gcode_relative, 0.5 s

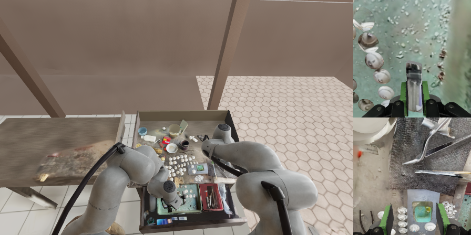R 546 -236 117, 1 0 -100, -98 -22 -1, 62. L 291 46 -141, 0 0 -100, -98 -19 0, 21. Camera -46 10 1099, 70 2 -71, 7 -100 3

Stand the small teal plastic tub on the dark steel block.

T1 G91 G1 X5.8 Y-13.3 Z6.8 A0.0 B0.0 C0.0 S62.4
T2 G91 G1 X0.0 Y0.0 Z0.0 A0.0 B0.0 C0.0 S32.5
